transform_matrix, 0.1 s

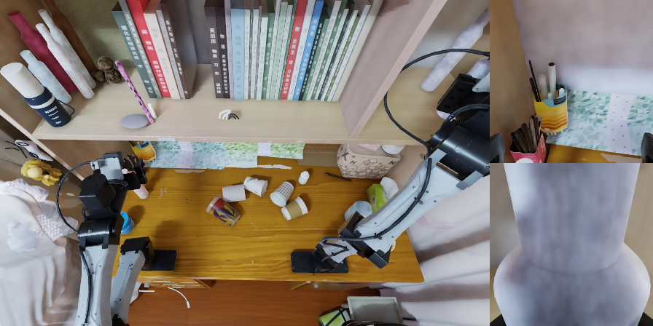R 253 -513 610, 85 -52 -8, -51 -85 8, 51. L 241 343 294, 96 13 -24, 14 -99 0, 86. Camera -150 -37 911, 54 0 -84, 1 -100 1
right matrix: 0.107 -0.515 0.850 0.253 0.031 -0.853 -0.521 -0.513 0.994 0.082 -0.076 0.610; gripper: 0.051
left matrix: 0.233 0.139 0.962 0.241 0.036 -0.990 0.134 0.343 0.972 0.004 -0.236 0.294; gripper: 0.086

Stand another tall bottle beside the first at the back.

right matrix: 0.104 -0.500 0.859 0.323 -0.038 -0.866 -0.499 -0.507 0.994 0.019 -0.109 0.601; gripper: 0.009
left matrix: 0.213 0.131 0.968 0.241 0.027 -0.991 0.128 0.343 0.977 -0.001 -0.215 0.298; gripper: 0.087
